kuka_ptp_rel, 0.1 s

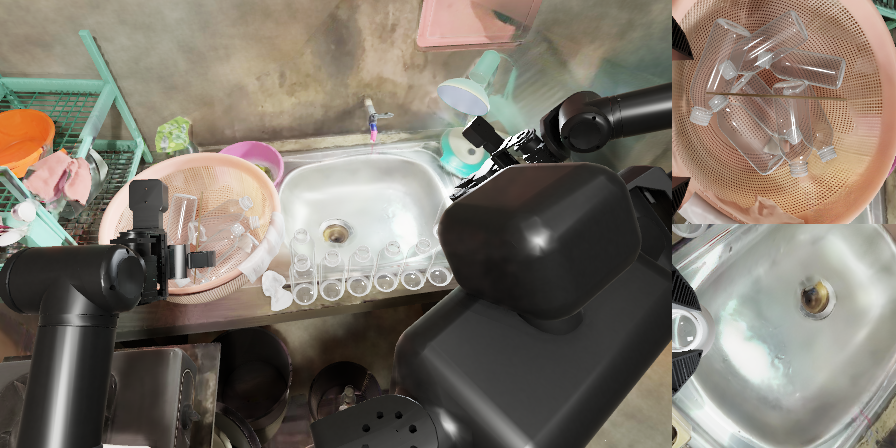R joints -30 -117 46 -145 -111 29 -20, 317 -331 183, 46 14 -88, 30 -96 0, 28. L joints -82 70 -60 -109 101 75 12, 491 263 274, 46 -32 -83, -58 -82 -1, 80. Camera -4 316 972, 45 -38 -81, -63 -78 2

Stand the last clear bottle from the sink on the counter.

R: PTP_REL {A1 -0.99, A2 -2.24, A3 2.43, A4 -1.44, A5 2.47, A6 -1.06, A7 2.49}
R: GRIP(21.2)
L: GRIP(79.9)
